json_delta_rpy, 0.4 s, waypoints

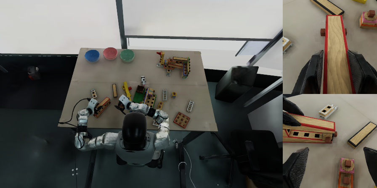R 304 150 117, 44 79 -42, 87 -49 0, 74. L 285 287 87, 70 -42 -57, -51 -86 1, 31. Camera -180 -18 1139, 48 0 -88, 4 -100 2

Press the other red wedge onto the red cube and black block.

{"right": {"position": {"x": -0.2, "y": 0.1, "z": 0.0}, "grip": 0.92}, "left": {"position": {"x": -7.9, "y": 5.1, "z": -19.7}, "rotation": {"roll": 0.5, "pitch": 3.7, "yaw": 1.4}, "grip": 0.00}}
